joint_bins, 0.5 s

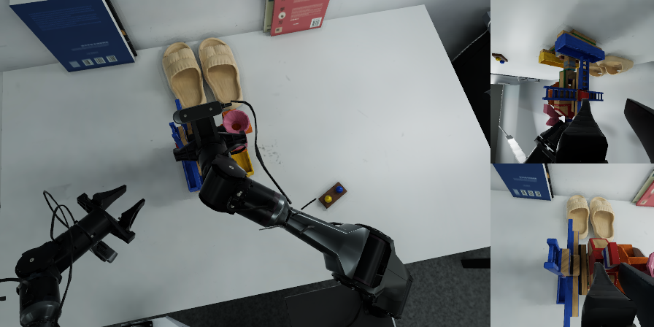R joints 52 116 -119 -35 67 52, 400 35 269, 71 4 -71, 8 -100 2, 23. L joints 22 74 -40 -72 58 -72, 309 230 192, 59 -63 -50, 74 68 1, 47. Camera 118 13 930, 29 -6 -96, -19 -98 0

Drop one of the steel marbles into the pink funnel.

130 135 100 129 135 124 62 128 128 128 128 128 128 121
